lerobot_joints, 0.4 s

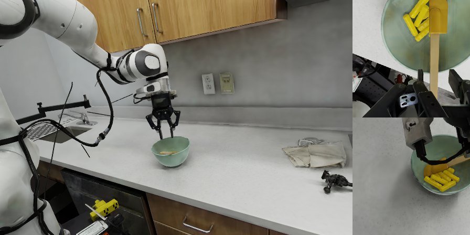R joints -16 1 32 -124 -9 114 151, 471 102 150, -16 -19 -97, 78 -63 0, 40. Camera 118 -556 467, 50 80 -32, 80 -57 -17
{"j1.pos": -15.5, "j2.pos": 1.4, "j3.pos": 31.9, "j4.pos": -124.4, "j5.pos": -9.4, "j6.pos": 113.5, "j7.pos": 150.6, "grip.pos": 45}

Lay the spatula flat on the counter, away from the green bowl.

{"j1.pos": -15.4, "j2.pos": 3.1, "j3.pos": 31.9, "j4.pos": -122.2, "j5.pos": -10.4, "j6.pos": 112.1, "j7.pos": 153.2, "grip.pos": 46}
